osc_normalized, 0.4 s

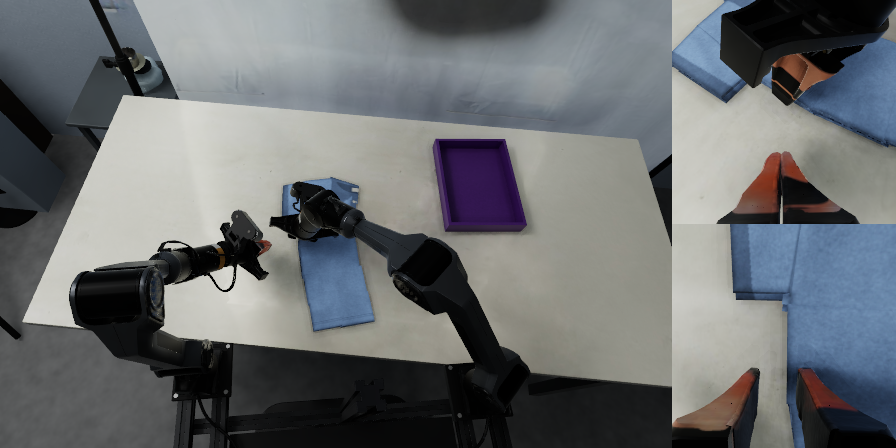R 331 125 35, 17 29 -94, 3 -96 -29, 28. L 282 198 56, 49 -54 -69, -74 -68 0, 0. Camera -104 21 952, 46 1 -89, 7 -100 2

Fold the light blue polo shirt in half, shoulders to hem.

[0.001, -0.001, 0.003, 0.000, 0.000, 0.000, 0.44, 0.000, 0.000, 0.000, 0.000, 0.000, 0.000, 1.00]
